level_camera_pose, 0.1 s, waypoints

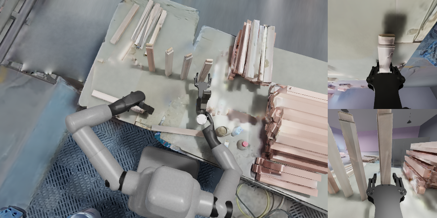R 229 1293 486, 8 -10 99, 100 0 -8, 61. L -221 1422 340, -32 94 11, -35 -1 -94, 36. Camera 1447, 0 98 22, 100 0 0
R557823372508490599600500492061 L445856335468594511465499406036

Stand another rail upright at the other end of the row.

R554823366508492599600500492062 L445848338476597511470503405000
